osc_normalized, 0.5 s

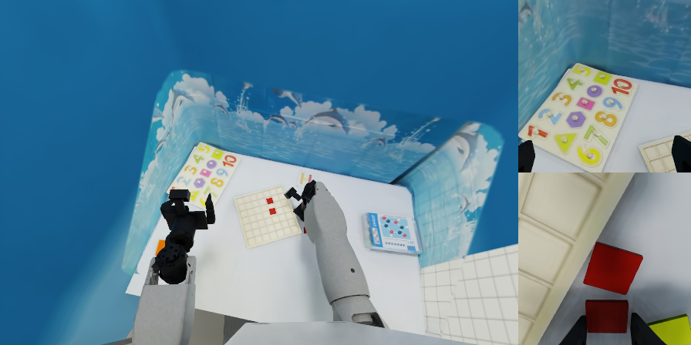R 474 -123 12, -2 0 -100, 70 -71 -2, 29. L 438 249 294, 92 0 -39, 0 -100 -1, 89. Base. Head 0 60. Camera 162 59 913, 50 0 -87, -2 -100 -1

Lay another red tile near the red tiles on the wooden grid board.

[-0.011, 0.003, -0.003, 0.012, 0.009, -0.006, 0.53, 0.000, 0.000, 0.000, 0.000, 0.000, 0.000, -0.98, 0.000, 0.000, 0.000, 0.000, 0.000]
